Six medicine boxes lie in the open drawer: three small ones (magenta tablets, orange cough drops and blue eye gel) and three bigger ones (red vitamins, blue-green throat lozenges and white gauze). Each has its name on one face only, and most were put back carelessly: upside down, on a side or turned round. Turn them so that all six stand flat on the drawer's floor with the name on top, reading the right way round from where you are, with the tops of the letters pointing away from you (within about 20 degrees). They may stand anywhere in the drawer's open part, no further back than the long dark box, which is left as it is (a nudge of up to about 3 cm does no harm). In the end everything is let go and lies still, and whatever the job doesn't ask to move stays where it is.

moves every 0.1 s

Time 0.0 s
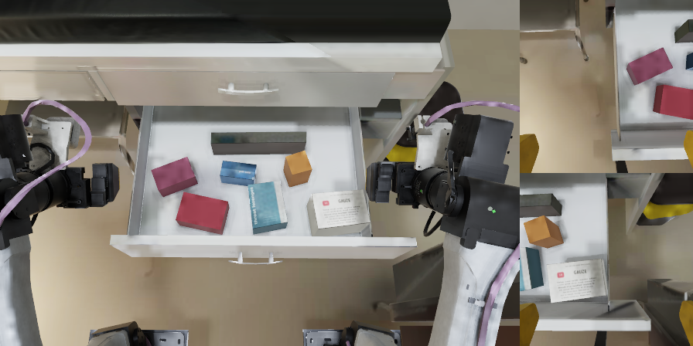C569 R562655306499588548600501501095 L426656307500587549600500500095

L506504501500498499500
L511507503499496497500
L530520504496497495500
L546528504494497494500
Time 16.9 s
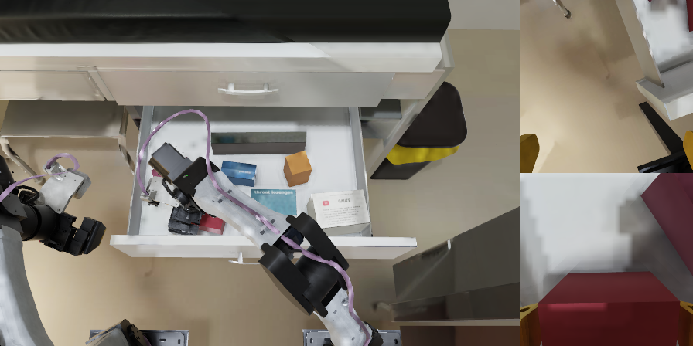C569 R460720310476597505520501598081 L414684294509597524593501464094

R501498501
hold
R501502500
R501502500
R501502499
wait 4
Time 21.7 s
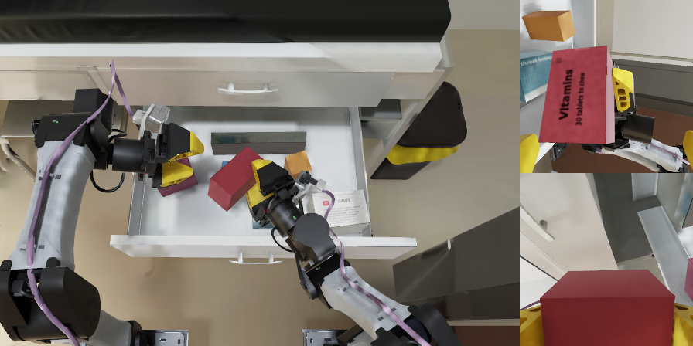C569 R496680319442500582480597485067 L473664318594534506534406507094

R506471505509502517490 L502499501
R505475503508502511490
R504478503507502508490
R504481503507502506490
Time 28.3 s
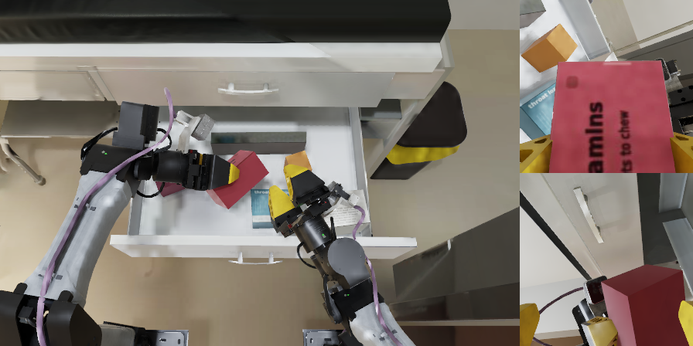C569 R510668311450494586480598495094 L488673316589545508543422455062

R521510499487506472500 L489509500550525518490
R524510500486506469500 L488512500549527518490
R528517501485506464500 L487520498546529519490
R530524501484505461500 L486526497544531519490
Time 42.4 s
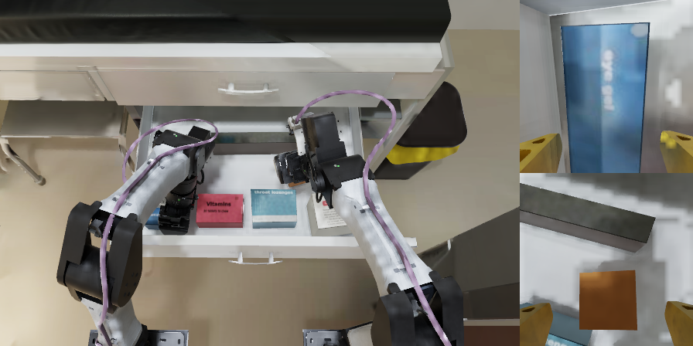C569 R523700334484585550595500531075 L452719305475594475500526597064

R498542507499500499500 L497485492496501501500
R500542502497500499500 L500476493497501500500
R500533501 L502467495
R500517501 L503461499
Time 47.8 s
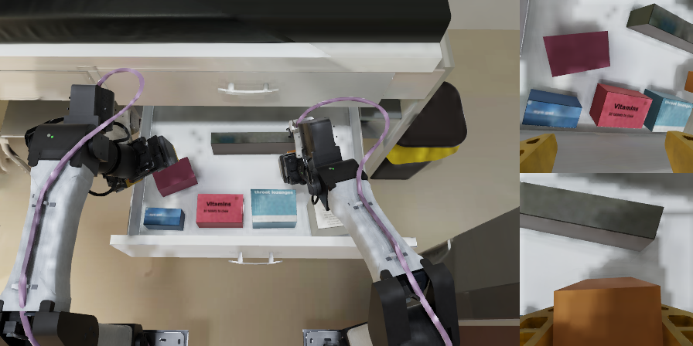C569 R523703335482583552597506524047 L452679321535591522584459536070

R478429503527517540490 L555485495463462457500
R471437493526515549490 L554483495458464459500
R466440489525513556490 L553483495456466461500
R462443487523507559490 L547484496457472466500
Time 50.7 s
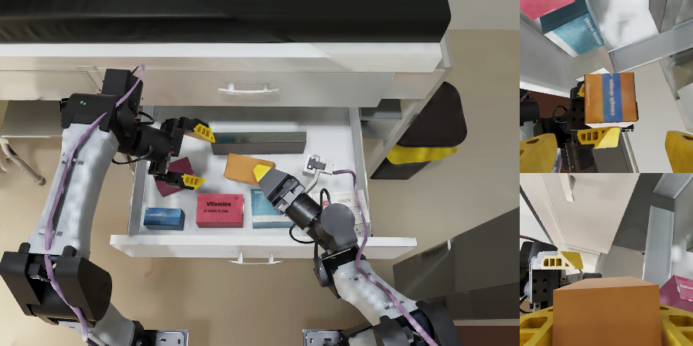C569 R500678318427496568515597521047 L477672321580561499520475595070

R528491505495504503490 L484483506494489488500
R543483509495508504490 L475478510493484485500
R548482512494508505490 L469483512492481482500
R544486514493506506490 L469488510491480480500
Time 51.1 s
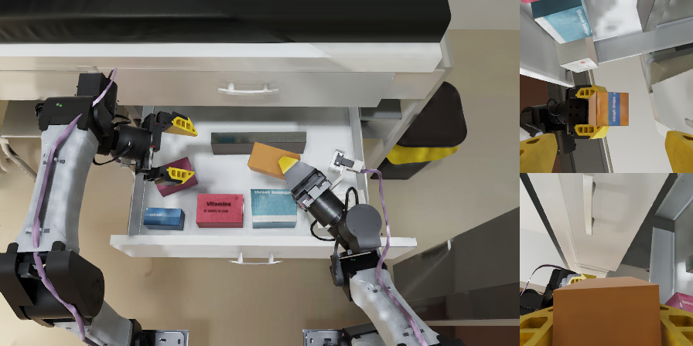C569 R513671321434493574513597520047 L469671324586550507501484599070

R535498520490501506490 L479494508492483479500
R531504525488498507490 L487495509495486480500
R520508526488495506490 L502494509499493482500
R510510524489492506490 L511494510501497485500
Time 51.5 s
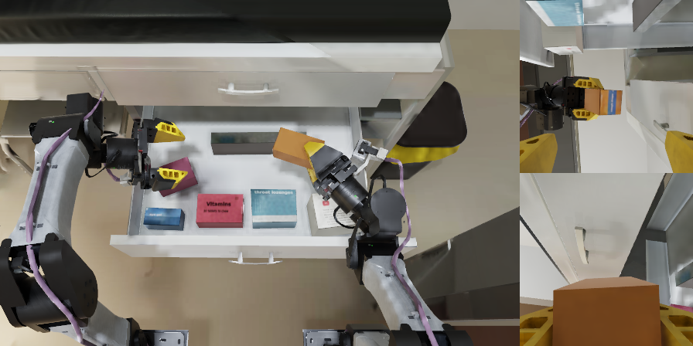C569 R523672328435497576507599510047 L466675325592536514486498599070

R493508517491489505490 L519493510502501488500
R484506513493487504490 L525496509502503490500
R464503506496484503490 L527497506502503493500
R446503503497480503490 L524501504501502495500
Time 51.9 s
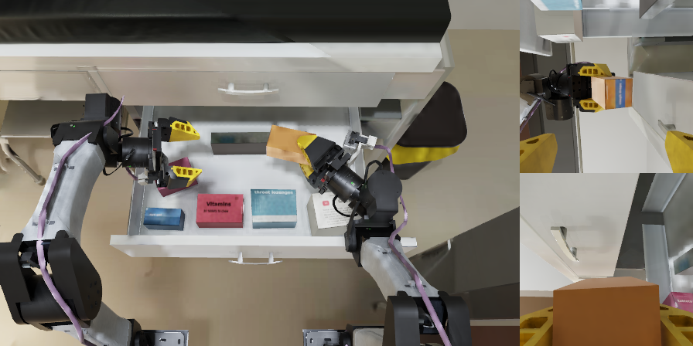C569 R519675331428500569503600503047 L472676326595529511489499599070

R432504499498478502490 L516498504502501496500
R431504498498478501490 L510492504504500497500
R443502500499483501490 L505488504505499497500
R453501502500487501490 L502487502505499498500
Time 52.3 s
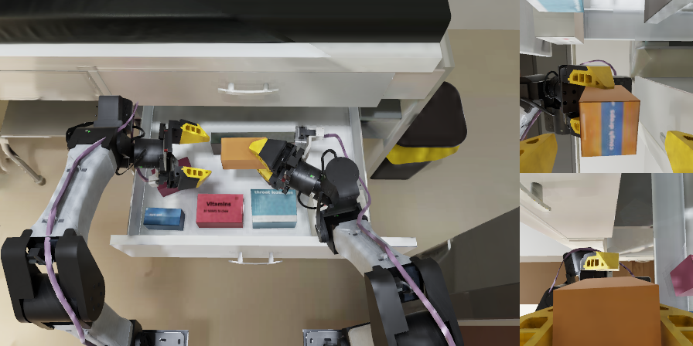C569 R494678328412501547502600501047 L476680327596528509489503599070

R466501504500491501490 L501485501505500498500
R474501505499493501490 L501484500506500498500
R485499505500497500490 L501484500506500498500
R493499506 L501484500506500498500
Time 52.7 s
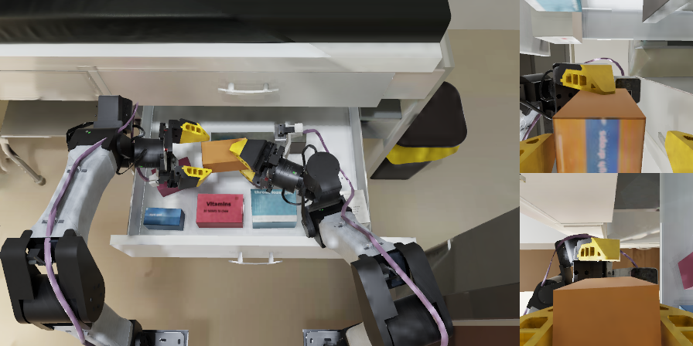C569 R487678327408501540501600501047 L477679327596527510489502599070

R497499506 L501486499505500498500
R499500507 L501491499503500499500
R499500507 L500497500
R499500507
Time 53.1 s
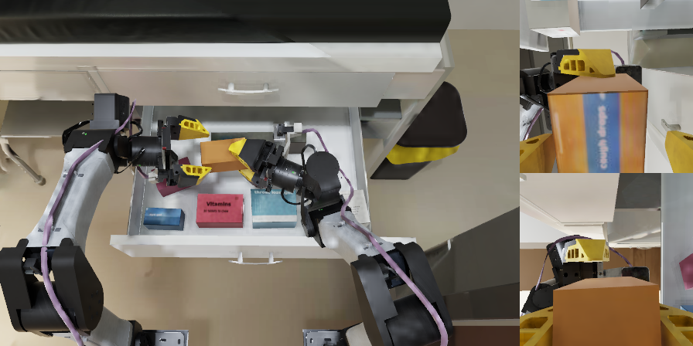C569 R486678328408500540501600502047 L477676327596526511489498599070

R499501506
R499503504
R500503502
R500502501
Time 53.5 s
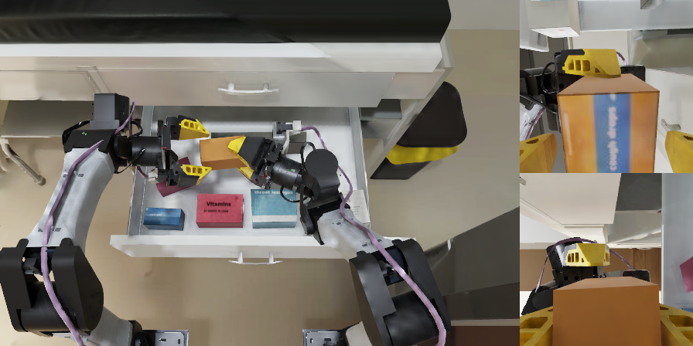C569 R486678329408500540501600502047 L477676327596526511489498599070

hold
hold
hold
hold
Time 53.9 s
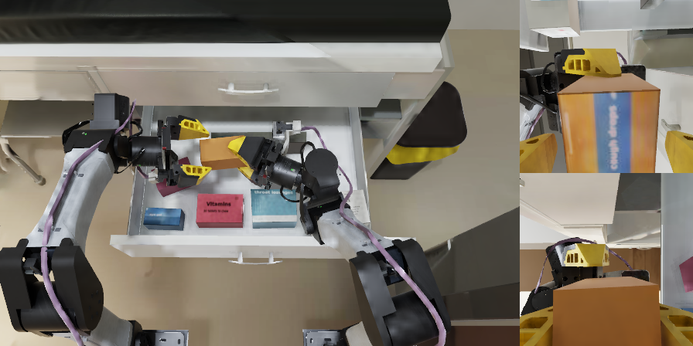C569 R486678329408501540501600501047 L477676327596526511489498599070

hold
L500501500500500500460
L500501500500500500460
L500501500500500500460
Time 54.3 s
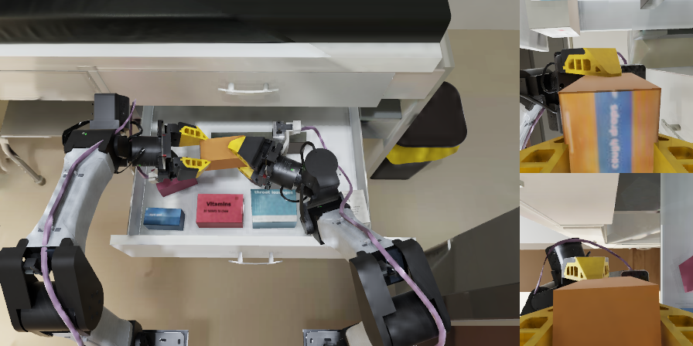C569 R486678329408501540501600501047 L477676327596526511489498599041

L500501500500500500460
L500501500499500500460
L500501500500500500460
hold
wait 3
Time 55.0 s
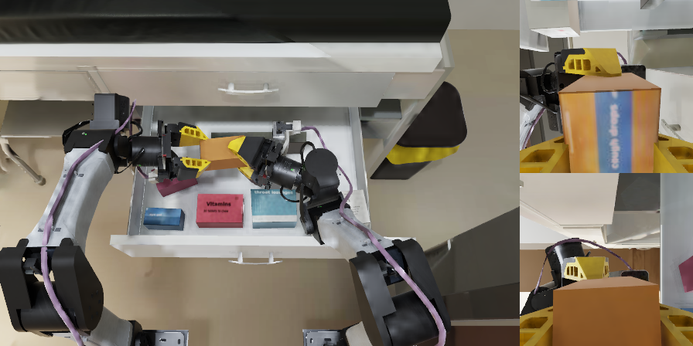C569 R486678329408501540502600501047 L477676327596526511489498599041

R500500500500500501529
R500500500500500501529
R500499500500500501525
hold
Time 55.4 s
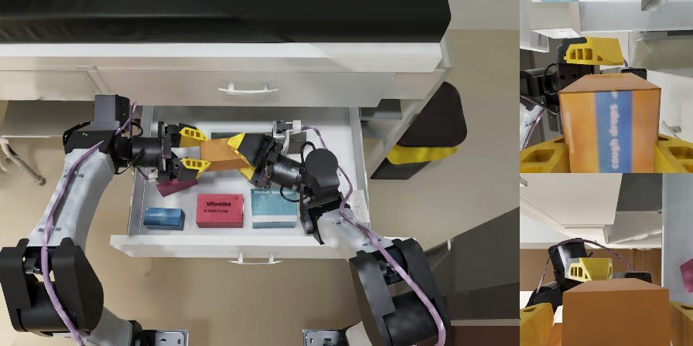C569 R486678329408500540501600502074 L477676327596526511489499599041

hold
hold
R500502499
R500502498499499500500
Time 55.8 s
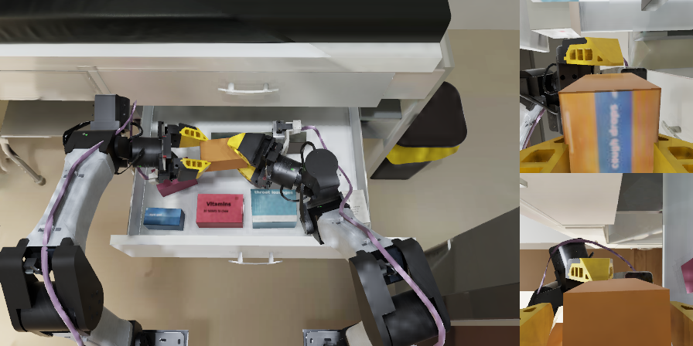C569 R486677329408500540501600502074 L477676327596526511489499599041

R504502495
R509502493499498499500
R519504489 L500499501
R527505485499500498500 L499500501502501501490
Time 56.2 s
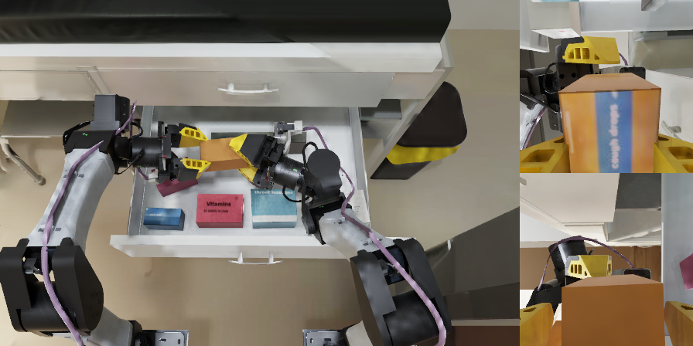C569 R487678328408500538501600501074 L477676327596526511489499599041

R536506482498504496500 L499501502508502503490
R539505481499506495500 L499502502514503505490
R541508480499510491500 L498504503526505510490
R543515481498513488500 L498506503535507515490
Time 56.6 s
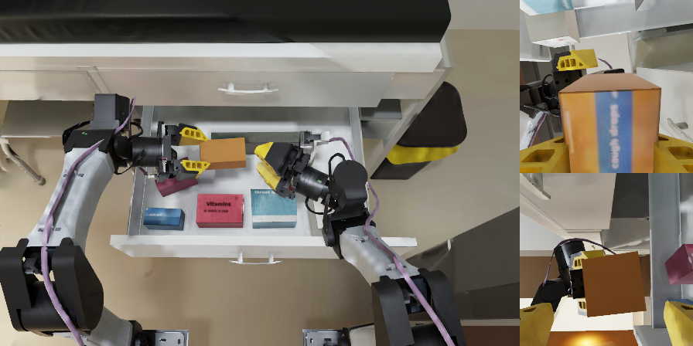C569 R501678324411504546505600501074 L476677327595529512493484598041

R547519483496517483500 L498505503546511519490
R551522487496521480500 L498501502554514523490
R553526490494523475500 L497497502560518525490
R553532491492523472500 L496494502563520526490
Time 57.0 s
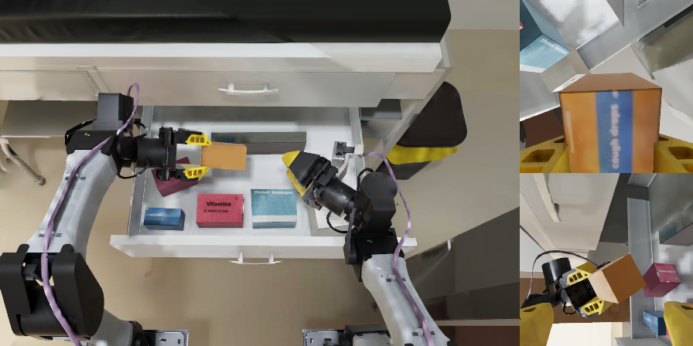C569 R515677321424515563522598502074 L476680327590542515513444582041

R550533491489521469500 L495494503563523527490
R549529492488519467500 L495496504562524528490
R545519493490515468500 L495498505560526530490
R543513493491513469500 L494497506560528531490
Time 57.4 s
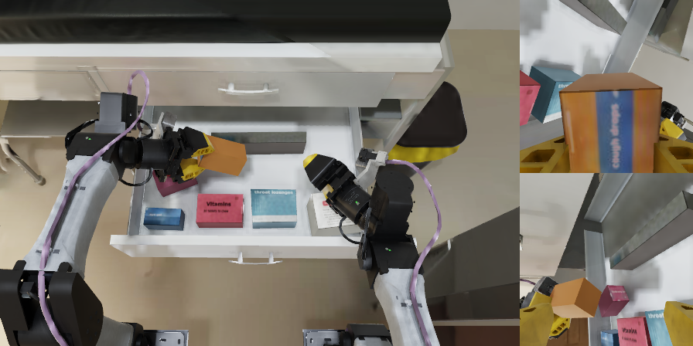C569 R528680321444537574547588491074 L476681327581555519546419537041

R534513492491509475500 L493497507559530532490
R526512491492506481500 L492497508558532533490
R517511491494504488500 L492498509555534534490
R511508492495503492500 L492498509553536536490
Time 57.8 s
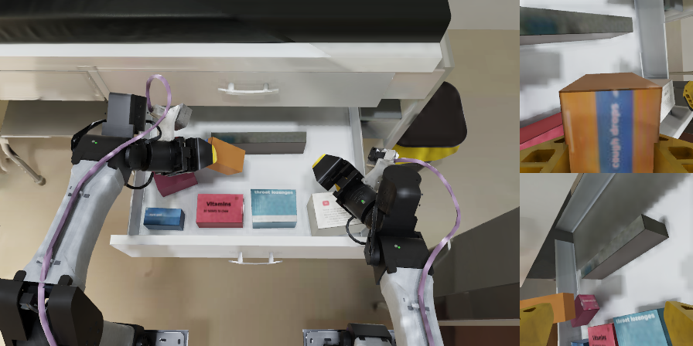C569 R534682321455549575559579484074 L476683327572565524569429487041

R507505493497502495500 L491500509550539537490
R506501495499501496500 L490501508548541537490
R505499496500501497500 L489504507543545537490
R504499496 L489508506539547538490
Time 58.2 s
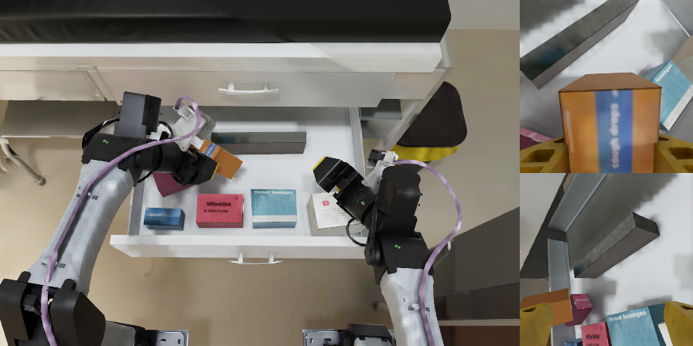C569 R535684320457552574562577482074 L475686327557578526568474431041

R504498497 L490513505533548537490
R503498498 L490522504526548536490
R502499499 L490530503516544532490
L490532503509539529490
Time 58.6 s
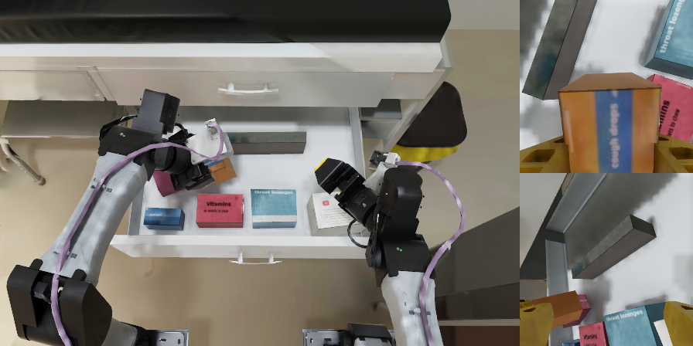C569 R536683319459552574563576482074 L474693326542588520532507405041

L491532503503532523490
L493531502498526518490
L494531503494519513490
L495530503492513510490
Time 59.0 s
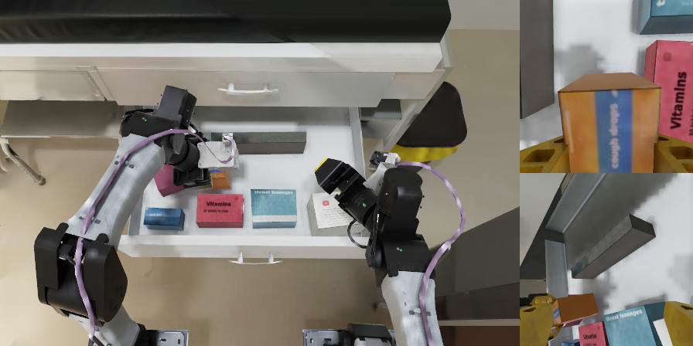C569 R536683319459553574563576481074 L474702327533594509508507401041

L495525502493509508490
L496519500494506506490
L496509500497504505490
L497503500499503503490
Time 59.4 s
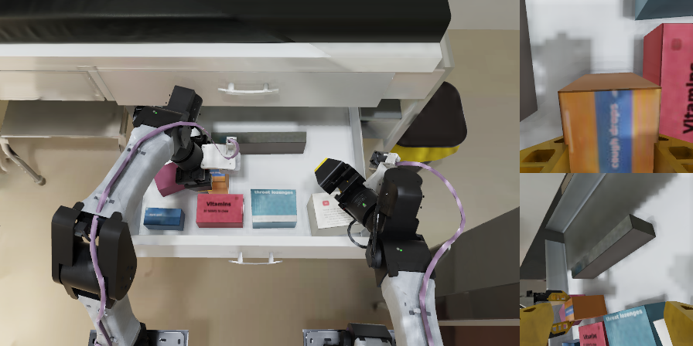C569 R536683319459553574563576481074 L473709328529596499501499400041

L497501500500502503490
L497501500500502503490
L497501500500501503490
L497501500
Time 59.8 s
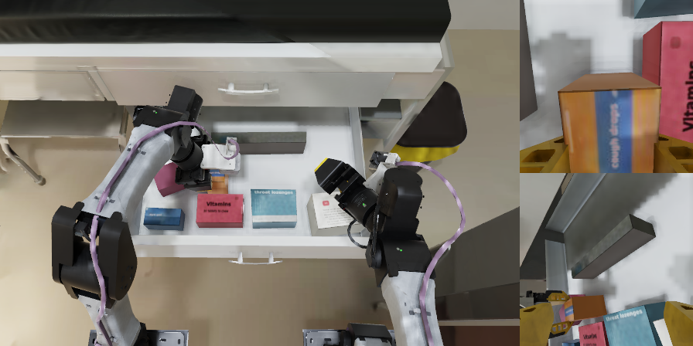C569 R536683319459553574563576481074 L473709328528596499501499400041

L498501500
L498501500
hold
hold
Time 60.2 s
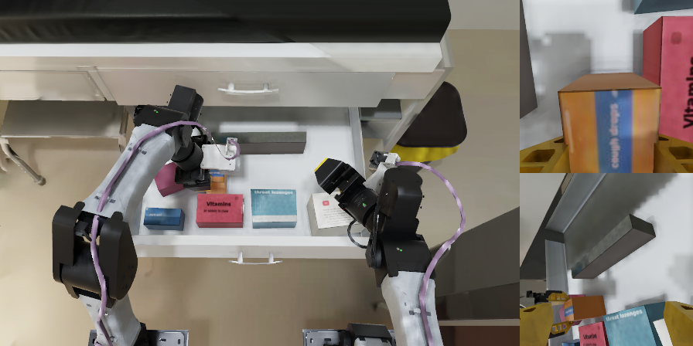C569 R536683319459553574563576481074 L473709328526596499500499400041

hold
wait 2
R502504493496500497500 L500500500500500500540
R505507485493500495500 L500500499500500500540
R511504472490499490500 L500494500501500499534
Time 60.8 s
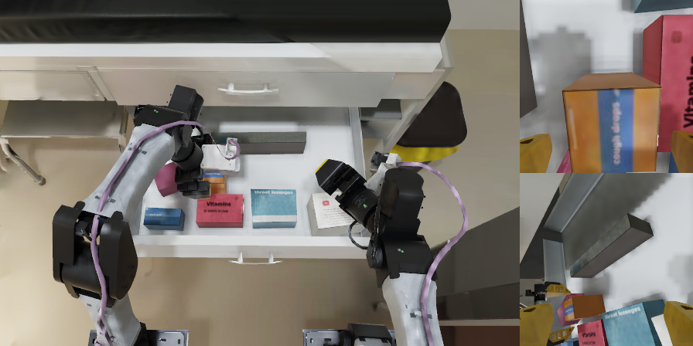C569 R537683317460555574564574480074 L472709328526597499500499400078

R515501461487499485500 L500489501502500499500
R520494451485499481500 L500477501506500498500
R522491445484498479500 L500467500511500497500
R523492445482498480500 L497451496517498495500
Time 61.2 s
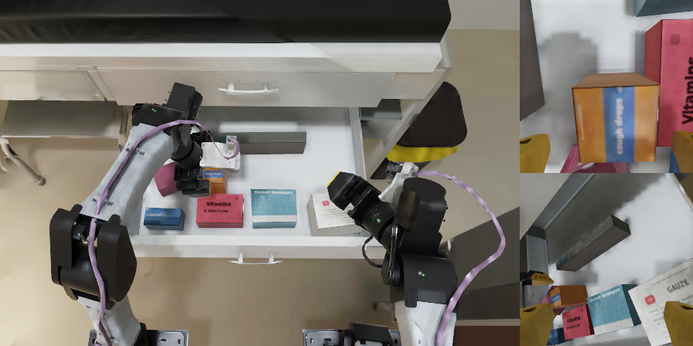C569 R543675308470562572574563477074 L473707328527596501500501400079

R522495447482498481500 L494438494523497494500
R515502458483498486500 L489444494524494493500
R510508466485498490500 L485457497522491493500
R504513477487498494500 L479481500515487494500
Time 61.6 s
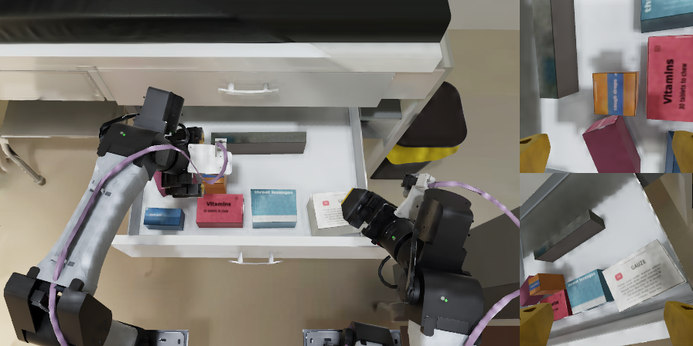C569 R549668298481571568583549472074 L471689325532592523502524403079

R502514484490498497500 L472498503509483495500
R500512490492499498500 L469510505504481496500
R500510493494499499500 L468516505500480497500
R500509495495499500500 L469521507494481499500
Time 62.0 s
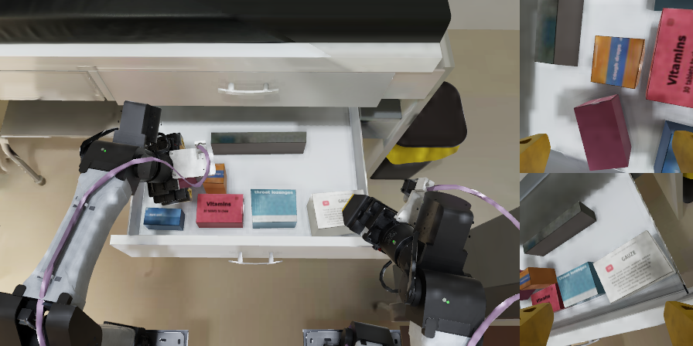C569 R550669295483575564584545470074 L462693324530591529519524405079

R499508496496499500500 L470525509489481501500
R499506497496499500500 L472534514483483502500
R499505497 L473540518478485502500
R499503498 L478531516482488502500
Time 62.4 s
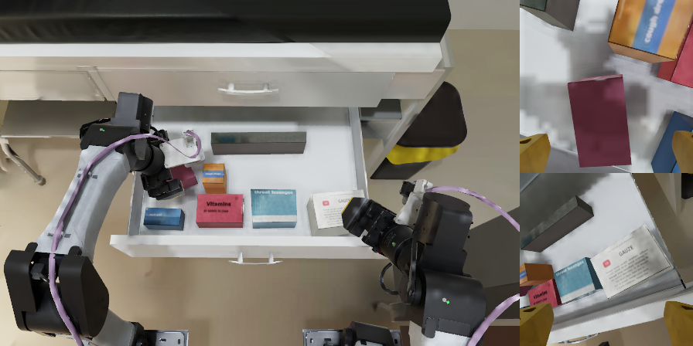C569 R550670294483577562585544470074 L454704329525595517532508406079

L483521510487490501500
L490507501493494501500
L493500499497495500500
L494499499498496500500
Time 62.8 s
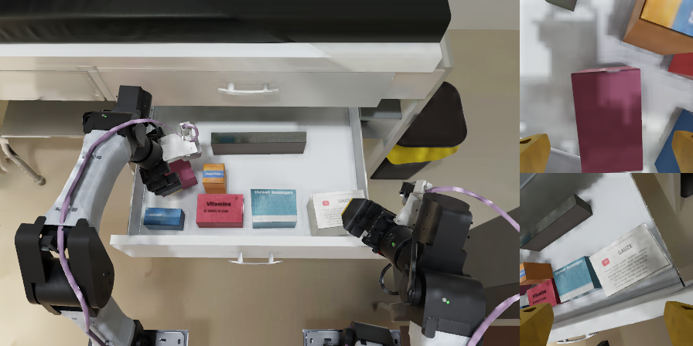C569 R550671293483577561585543469074 L452707331524597510536501407079

L494500499499496500500
L495500500499496500500
L495501500500497500500
L495501500
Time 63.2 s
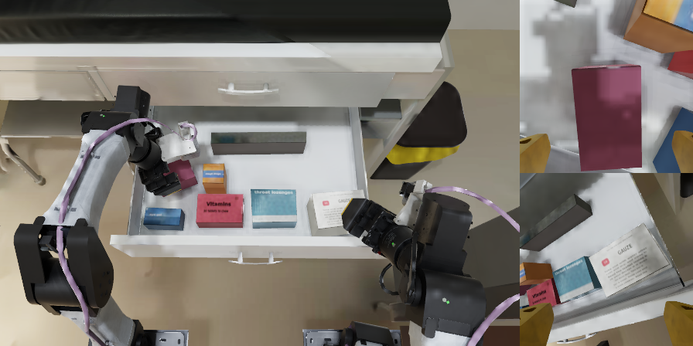C569 R550671293483577561585543469074 L451707331524597510537500407079

L497501500
hold
hold
hold
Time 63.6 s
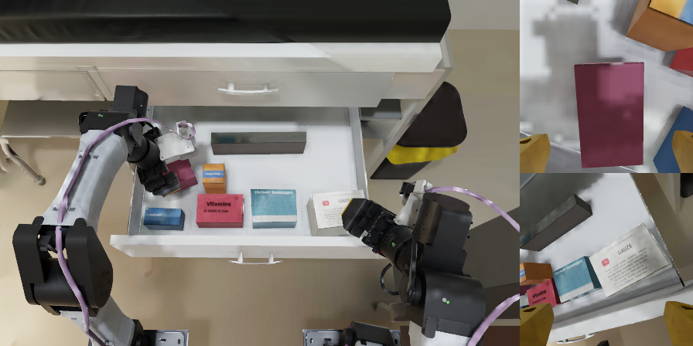C569 R550671293483577561585543469074 L450707331524597510539500408079

L501507502501500500500
L502514505502499500500
L503523504
L504530503501500500500
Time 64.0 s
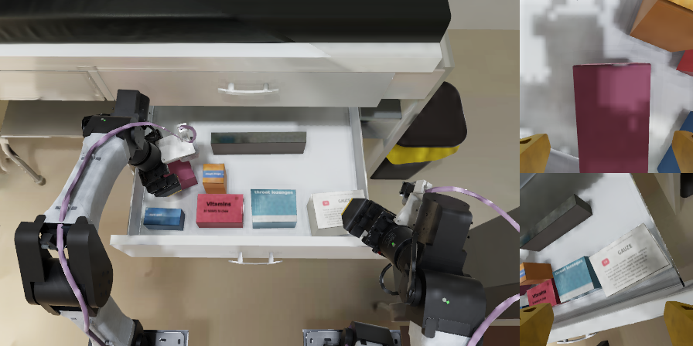C569 R550671293483577561585543469074 L450711331524597511540501408079

L504529502500501501500
L505525502499501501500
L504515503
L504509502
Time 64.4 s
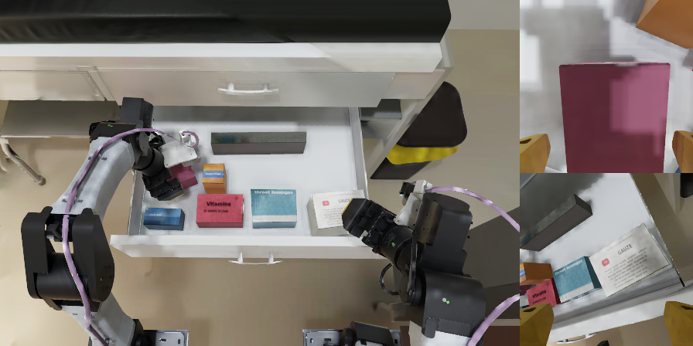C569 R550671293483577561585543469074 L450717331523597511541501409079

L504505501
L504505499
L504505498
L504505498
